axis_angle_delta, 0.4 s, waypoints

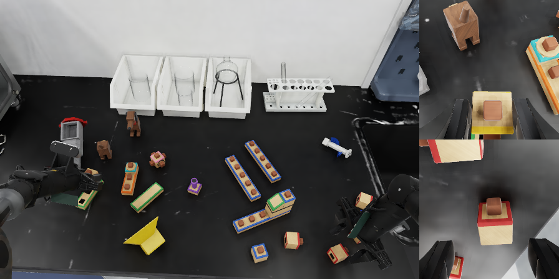R 289 -282 62, -9 27 -96, -92 -39 -3, 55. L 444 377 70, 65 -21 -73, -28 -96 2, 31. Camera -1 24 766, 65 3 -76, 5 -100 0

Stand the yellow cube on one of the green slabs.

right position: 0.0 0.0 0.0; rotation: 0.26 -0.48 -0.84 0.1; gripper: 5.6
left position: 0.9 1.1 0.7; rotation: 0.70 -0.66 0.29 4.4; gripper: 0.0
